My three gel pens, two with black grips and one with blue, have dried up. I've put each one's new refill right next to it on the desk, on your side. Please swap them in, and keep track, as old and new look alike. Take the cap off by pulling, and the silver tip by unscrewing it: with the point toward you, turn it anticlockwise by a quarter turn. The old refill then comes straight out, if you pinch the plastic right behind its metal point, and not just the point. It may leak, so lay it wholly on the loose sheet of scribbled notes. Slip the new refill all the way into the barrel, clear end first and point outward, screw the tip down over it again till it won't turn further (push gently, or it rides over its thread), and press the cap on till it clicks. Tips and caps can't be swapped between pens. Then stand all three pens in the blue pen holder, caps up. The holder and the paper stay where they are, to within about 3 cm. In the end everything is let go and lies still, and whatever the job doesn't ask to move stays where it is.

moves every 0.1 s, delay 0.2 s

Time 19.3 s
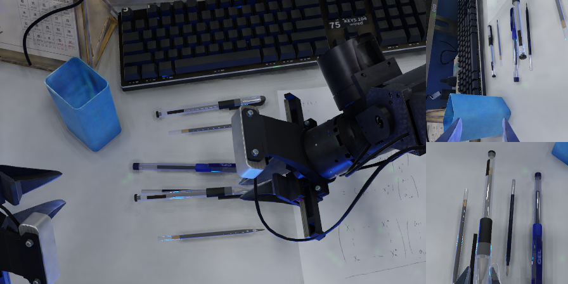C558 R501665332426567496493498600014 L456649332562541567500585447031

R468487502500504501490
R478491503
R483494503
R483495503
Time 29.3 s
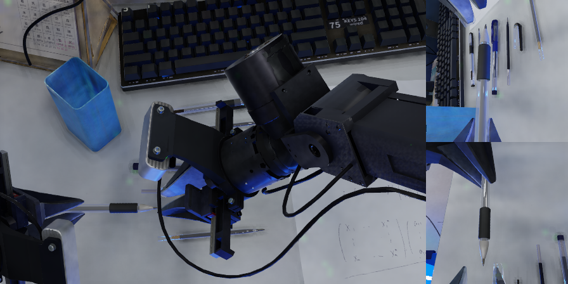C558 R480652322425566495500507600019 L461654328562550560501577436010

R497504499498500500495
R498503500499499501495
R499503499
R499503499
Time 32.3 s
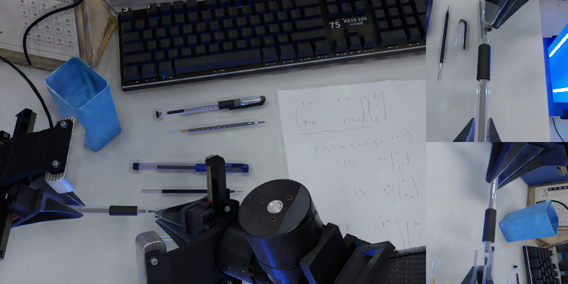C558 R481657321425542551498422562007 L461659327561579495502493400010

R516512507481501500494 L500498499514500499491
R514514507479501500494 L500498501520500499491
R513513506479501500494 L501499504522501499491
R513514505478501500494 L501499505522501499491
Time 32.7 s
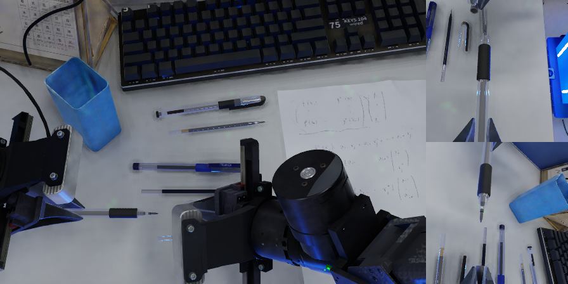C558 R489660324426551544500434575007 L461658326561579503502503400010

R514516505478501499494 L500498505523501499491
R514516505478500499494 L500497505523501499491
R514516505478500499494 L501497505523501499491
R514516504478500499494 L501497505523501499491
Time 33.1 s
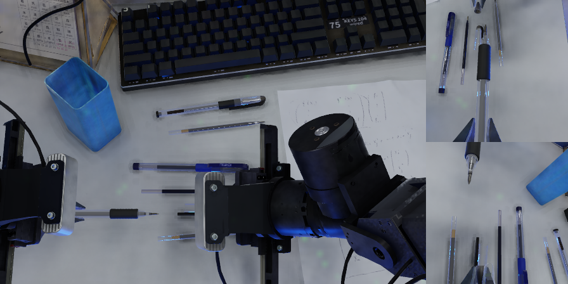C558 R494665327426560530501456590007 L461658327562574524502529404010

R514516503478500499494 L501496505523501499491
R514515503478500499494 L500496506523501500491
R513515503478500499494 L500495506523501500491
R509515500484500499494 L500495506524501500491
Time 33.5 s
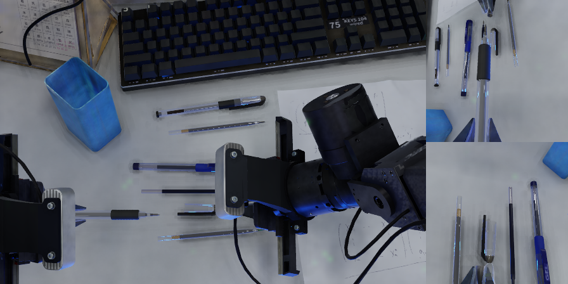C558 R498670329426566513500481598007 L462656327564565542501553416010

R506515498490500500494 L500495505524501499491
R502509498495500500494 L500494505516500499491
R500503498 L500494505509500500491
R499500500 L499495504504500500491
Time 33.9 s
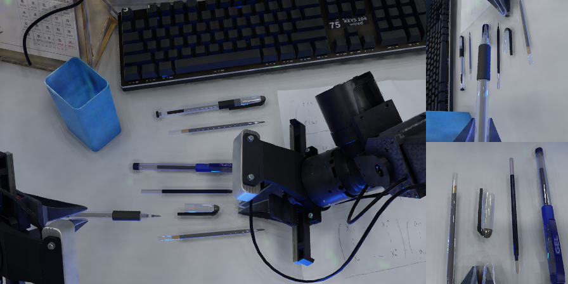C558 R502676331426567503501498600007 L462655327565552556500573432010

R500500499 L499499502
R500500499499500500514
R500500499499500500514
R500501499499500500511
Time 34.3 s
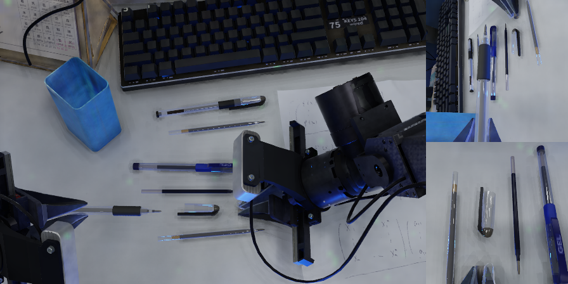C558 R502676331426567502501498600008 L462654328565549558500576436010

hold
hold
hold
hold
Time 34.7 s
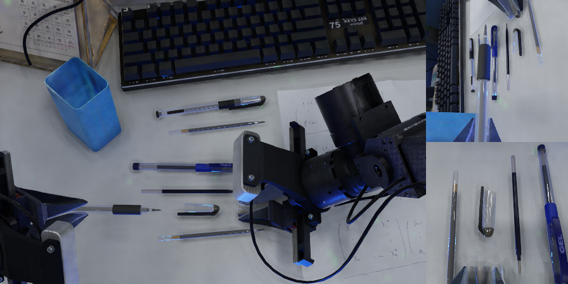C558 R502677331426567502501499600020 L462654328565548558500577436010

R495486498
R490472495
R488466494
R483470493
R479477489
R476478488
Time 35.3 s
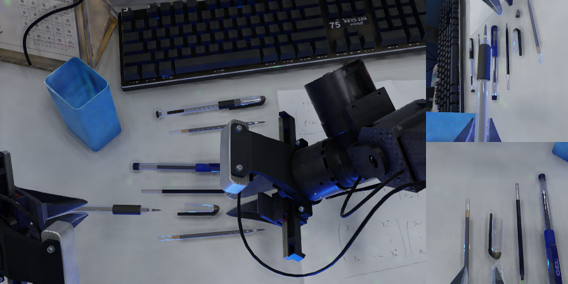C558 R498668329425566500500500600020 L462654328565548558500577436010

R484484494
R488487497
R489488497
R487486496
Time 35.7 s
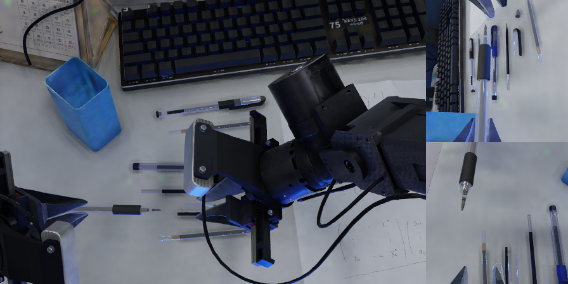C558 R490661324426567500500501600020 L462654328565548558500577436010

R490487497
R493490499
R494492499
R494492500
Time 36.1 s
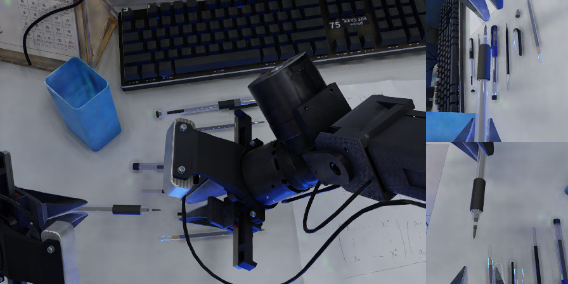C558 R486658322426567500500501600020 L462654328565548559500577436010

R494492500
R494491500
R495492500
R497493501
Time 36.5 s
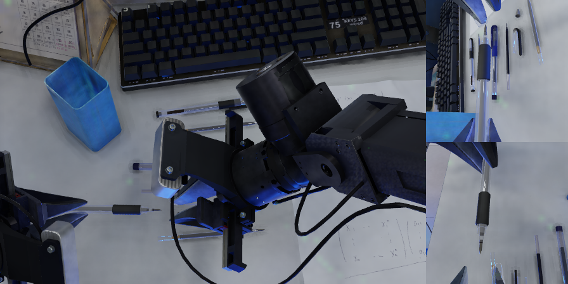C558 R484656321426567500500501600020 L462654328565548559500577436010

R499495502
R500496503
R500496503
R500496503
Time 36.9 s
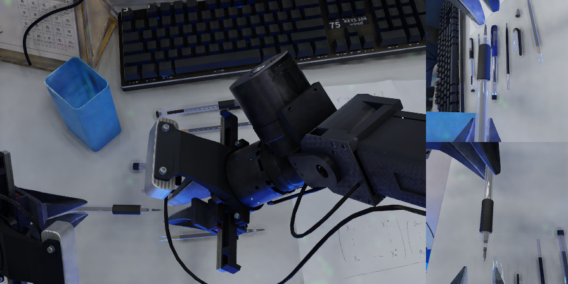C558 R483655321426568500500501600020 L462654328565548559500577436010

R500496503
R500496502
R500498501
hold
hold
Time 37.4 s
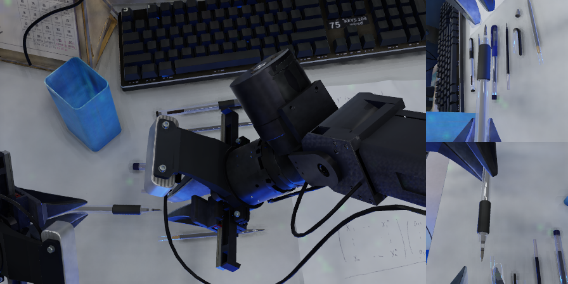C558 R483654321426568501501500600020 L462654328565548559500577436010

hold
R492501500500500500493
R485503499500501500493
R487504499
R494506500
R499503503
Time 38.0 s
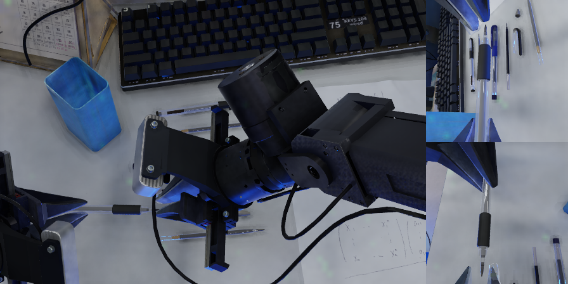C558 R480654321426567502501499600014 L462654328565548559500577436010

R499503502
R500503502
R500503501
R500502501
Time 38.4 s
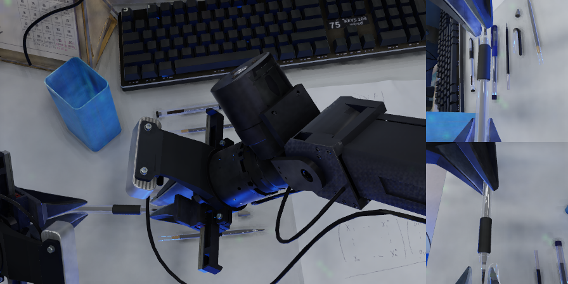C558 R479654321426567502502499600013 L462654328565548559500577436010

R500501501500500500487
R500501501500500500487
hold
hold
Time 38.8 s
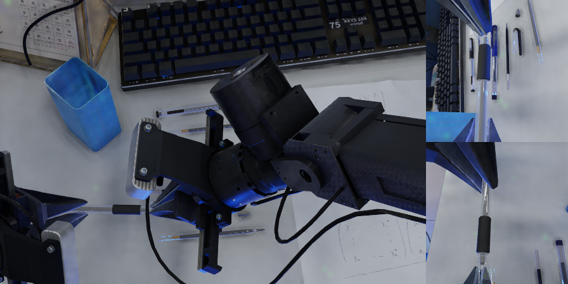C558 R479655321426568502502499600002 L462654328565548559500577436010

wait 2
R510500500
R519500500
R531500496
R537500497
